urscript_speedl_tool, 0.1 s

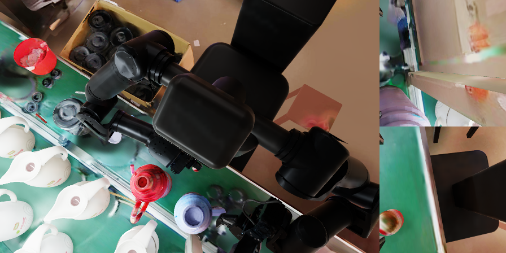R -1 994 136, 12 97 21, 74 6 -67, 107. L 129 770 -162, -35 83 -43, -74 3 67, 107. Camera 1076, 0 96 27, 100 0 0

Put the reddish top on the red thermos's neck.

speedl(in_tool([-0.017, 0.098, -0.029, -0.15, -0.08, -0.02]), a=5) # right
rq_move(0) # right
speedl(in_tool([0.000, 0.000, 0.000, 0.00, 0.00, 0.00]), a=5) # left
rq_move(0) # left
